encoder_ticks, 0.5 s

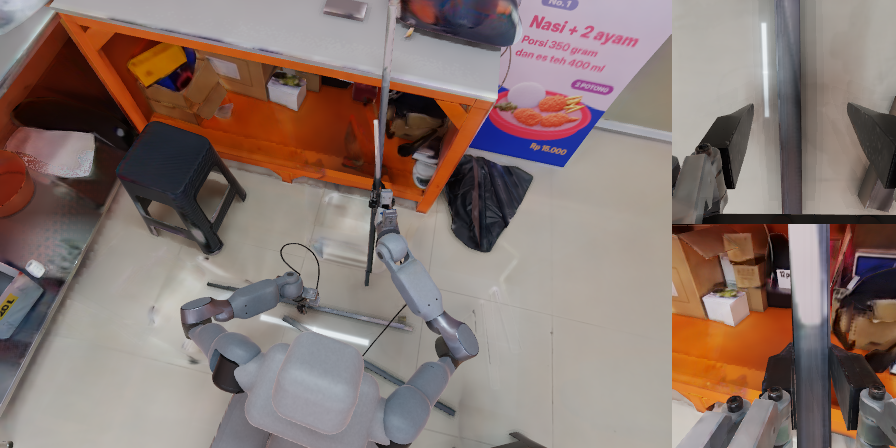R joints -4 65 -30 89 67 -25 31, 740 35 568, 89 39 -25, 40 -91 0, 21. L joints 45 -48 26 -89 14 36 51, 330 159 55, 2 -21 -98, -99 -11 1, 61. Camera 5 -3 1787, 39 9 -91, 33 -94 5
2004,2791,1705,3060,2810,1764,2396,21,2563,1506,2346,1039,2209,2455,2623,61

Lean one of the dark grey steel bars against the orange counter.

2032,2938,1666,2879,2730,1901,2493,0,2563,1506,2346,1039,2209,2455,2623,60
